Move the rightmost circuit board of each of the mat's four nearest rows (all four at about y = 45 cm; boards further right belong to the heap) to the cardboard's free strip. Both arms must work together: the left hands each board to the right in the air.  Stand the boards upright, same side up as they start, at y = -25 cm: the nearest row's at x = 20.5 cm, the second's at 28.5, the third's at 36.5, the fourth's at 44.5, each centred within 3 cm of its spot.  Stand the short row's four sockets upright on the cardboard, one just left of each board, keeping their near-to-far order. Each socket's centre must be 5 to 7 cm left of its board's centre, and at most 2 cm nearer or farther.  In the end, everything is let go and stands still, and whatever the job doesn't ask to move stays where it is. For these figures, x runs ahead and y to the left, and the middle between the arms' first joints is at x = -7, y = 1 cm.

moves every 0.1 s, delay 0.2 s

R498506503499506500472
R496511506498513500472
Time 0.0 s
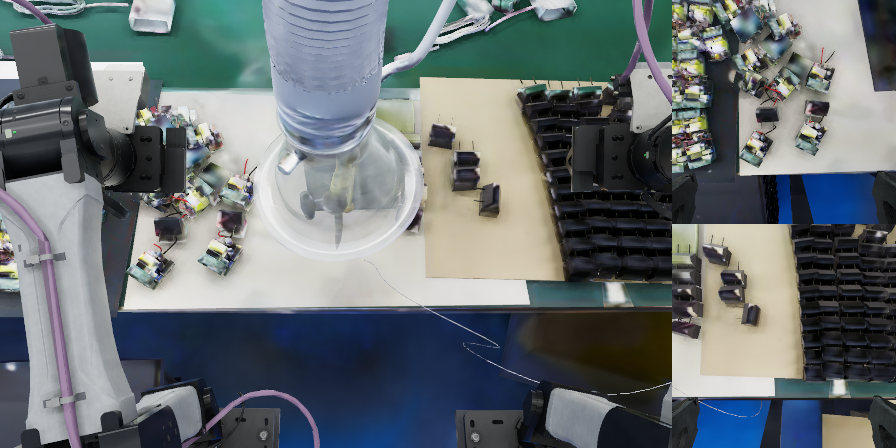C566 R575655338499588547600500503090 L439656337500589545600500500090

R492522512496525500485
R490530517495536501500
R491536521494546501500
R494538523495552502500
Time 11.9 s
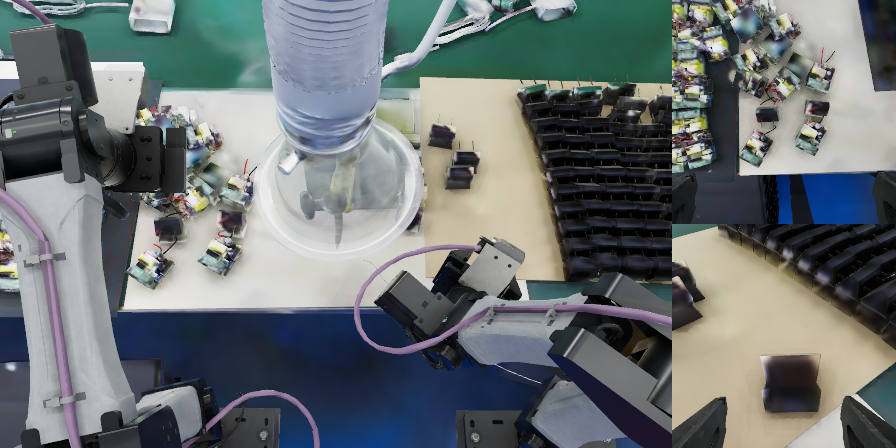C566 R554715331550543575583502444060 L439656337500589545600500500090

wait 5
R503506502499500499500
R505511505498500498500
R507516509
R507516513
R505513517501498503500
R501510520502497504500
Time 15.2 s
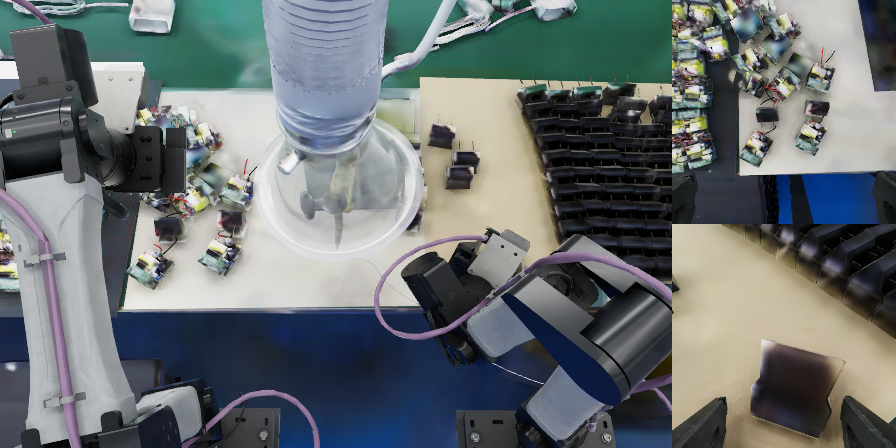C566 R559724337550544575584499445060 L439656337500589545600500500090

R506500500500508499500
R509502498500510498500
R511502498499511497500
R513502497499512497500
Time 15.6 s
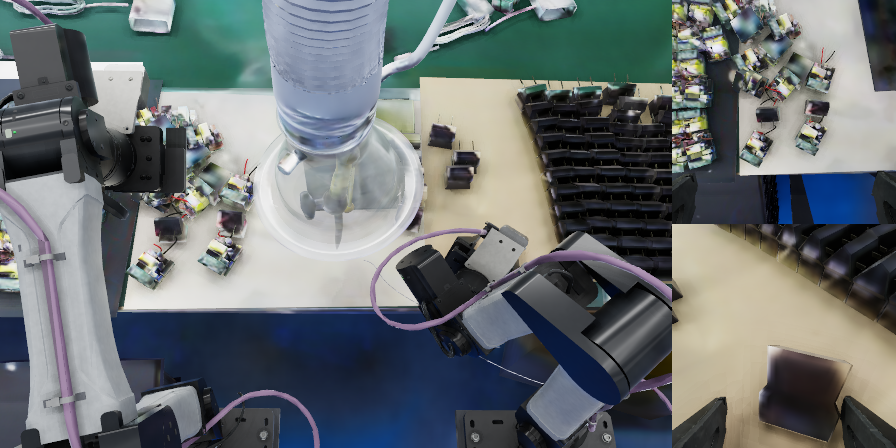C566 R558723339552545572581501441060 L439656337500589545600500500090

R513501497499512497500
R513501496499512496500
R513502495499511496500
R513501494499510496500
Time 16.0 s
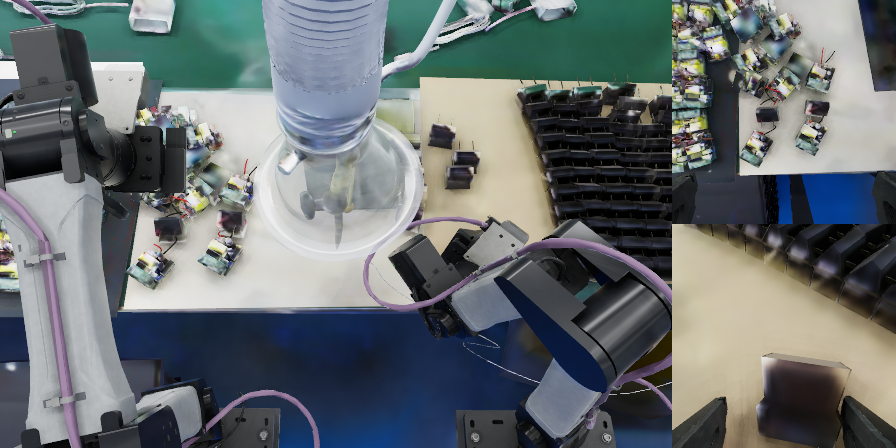C566 R559723341559546567574502433060 L439656337500589545600500500090

R513501494499509496500
R511500494499507496500
R509500495499505495500
R508500494499503495500
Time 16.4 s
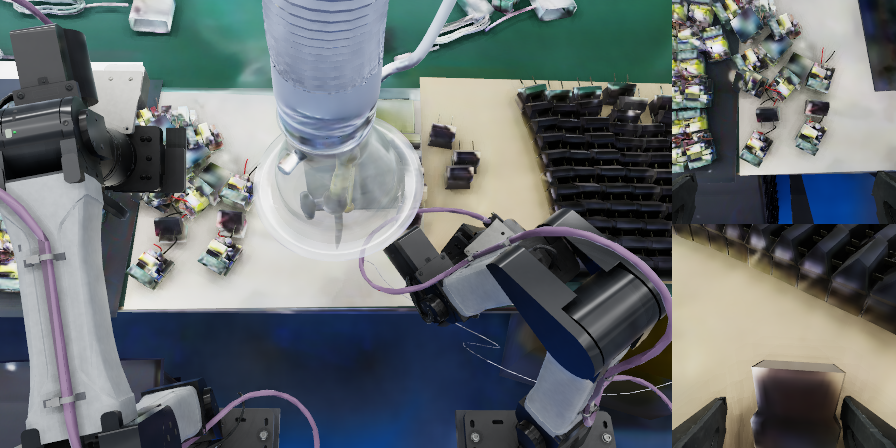C566 R560724341563547562569503427060 L439656337500589545600500500090

R507499495499502495500
R507499496499502495500
R505499497499501496500
R504500498
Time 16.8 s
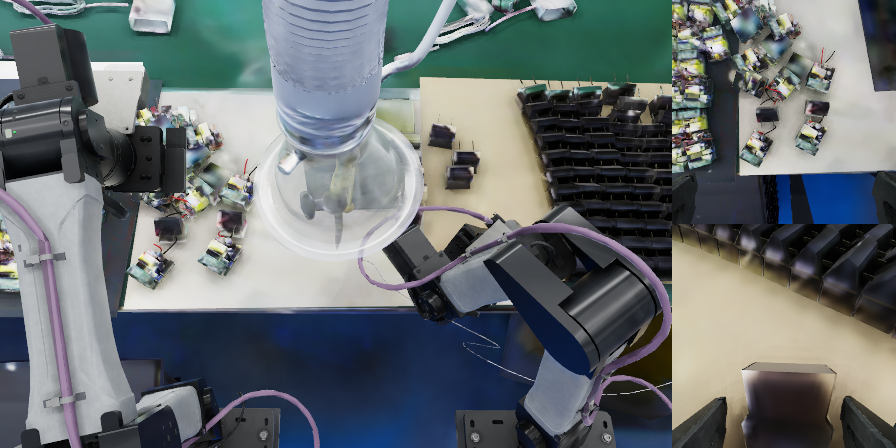C566 R561724340566546560567501426060 L439656337500589545600500500090

R502499499
hold
hold
hold
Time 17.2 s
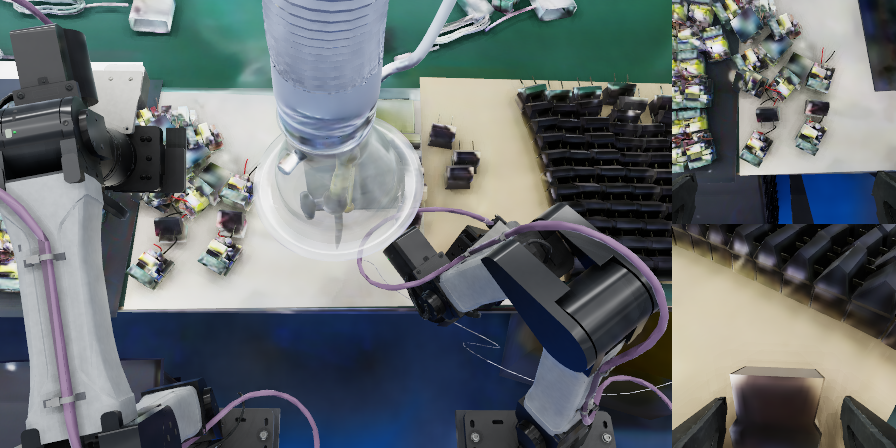C566 R562724340567544560567499426060 L439656337500589545600500500090

hold
R500501500500500500470
R500501500500500500470
R500501500500500500483
R500501500500500500491
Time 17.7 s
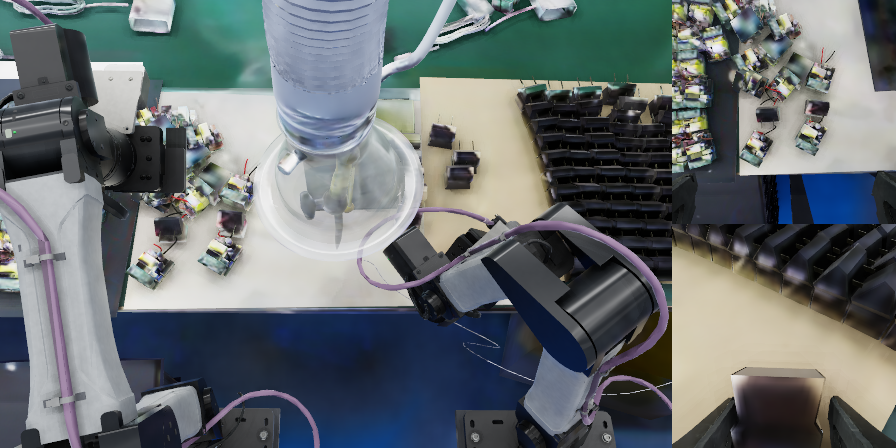C566 R562724340567544560567499425040 L439656337500589545600500500090

R500501500500500500491
R500501500500500500491
R500494500500497500490
R501488500500495501490
R501483500497489503490
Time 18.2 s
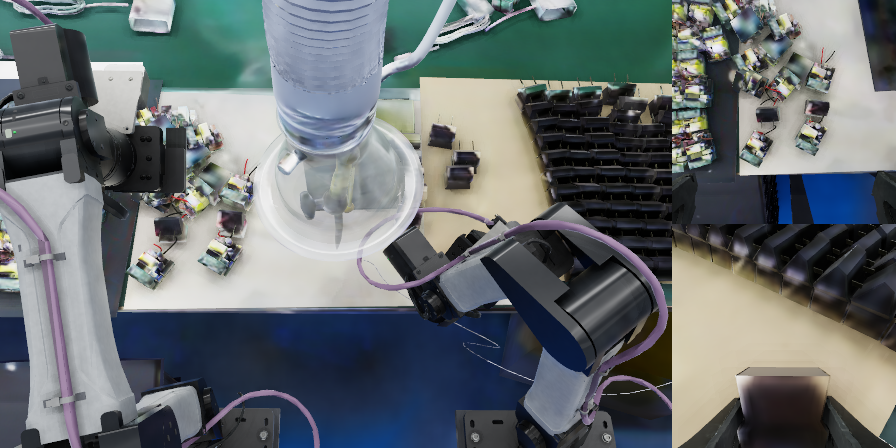C566 R562724340567544560567499426040 L439656337500589545600500500090

R498479503496484507490
R493486505490478512490
R489494506484473515490
R486501506479469515490
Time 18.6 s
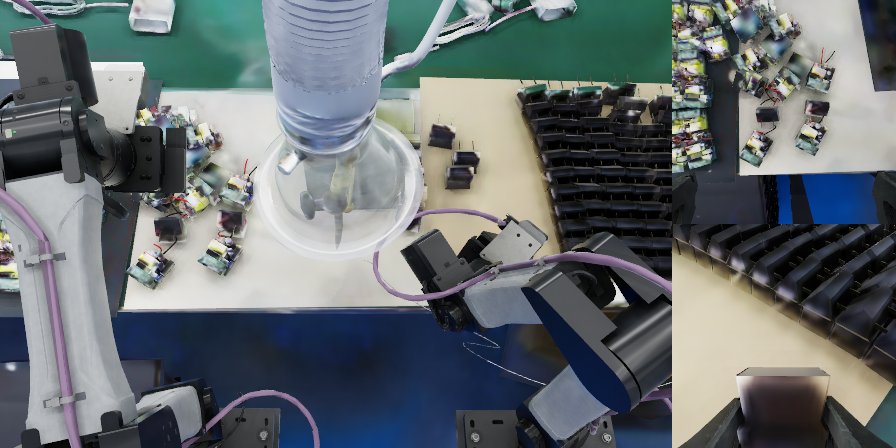C566 R566718338560548564573499432040 L439656337500589545600500500090

R483505505476465515490
R480507502473465515490
R478508498471465515490
R474504500470468515490
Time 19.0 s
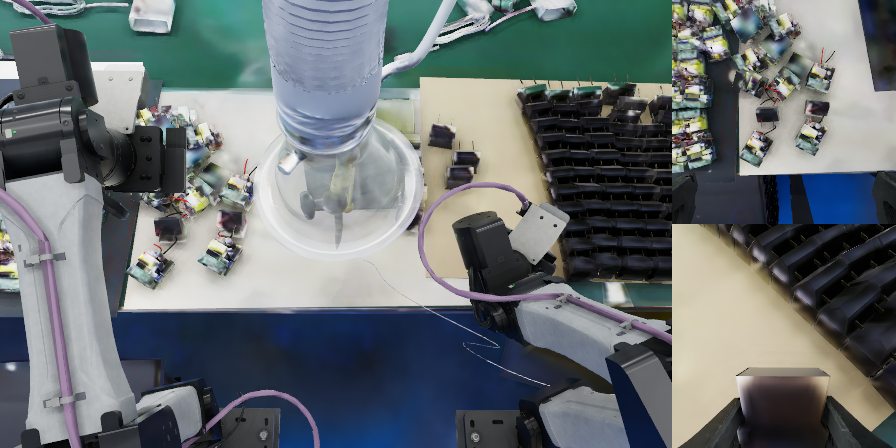C566 R568717339539567563586498448040 L439656337500589545600500500090

R473500500471471516490
R473500498470477516490
R476503493468482516490
R477502489467487515490
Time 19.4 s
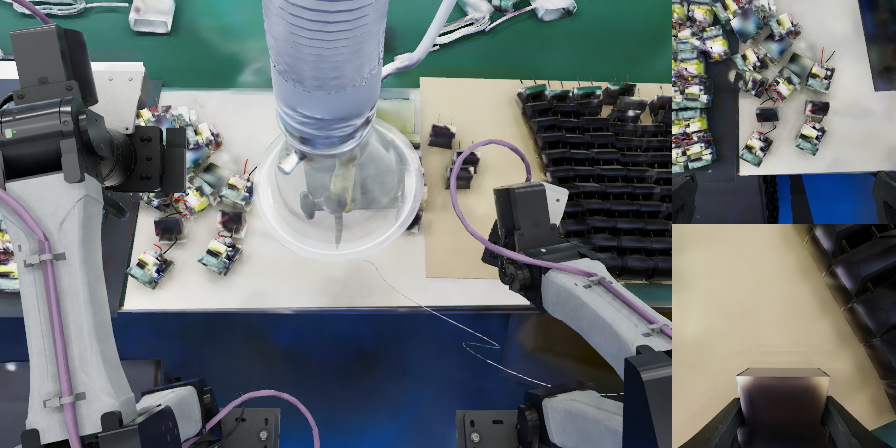C566 R565717340519586546595496468040 L439656337500589545600500500090

R479500488467491515490
R480498487467493515490
R481497486467495515490
R482496484466496514490
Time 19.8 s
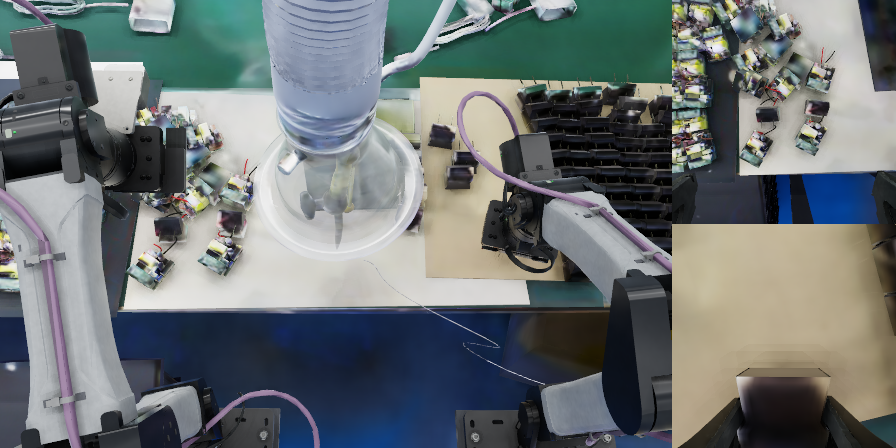C566 R562718341509597521597496476040 L439656337500589545600500500090

R482494483466497514490
R482493482465498514490
R483491480465499514490
R483490479465500514490
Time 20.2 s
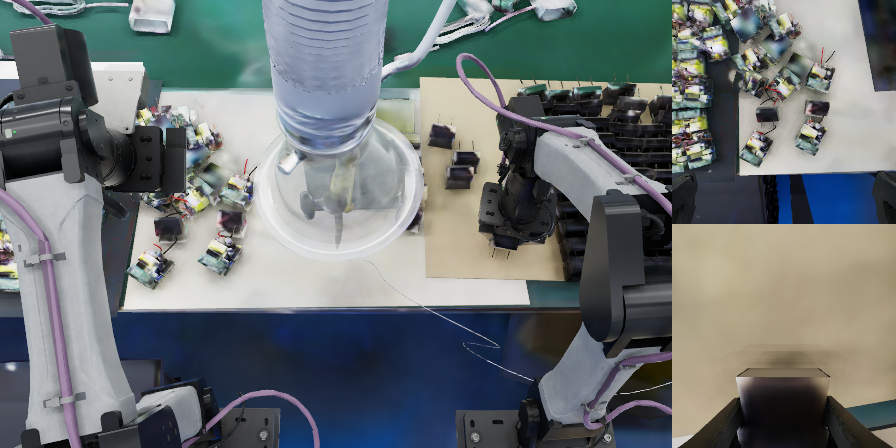C566 R559719341501599486598496480040 L439656337500589545600500500090

R483488479464500514490
R483486479466500514490
R484485479467501513490
R486488479474501511490
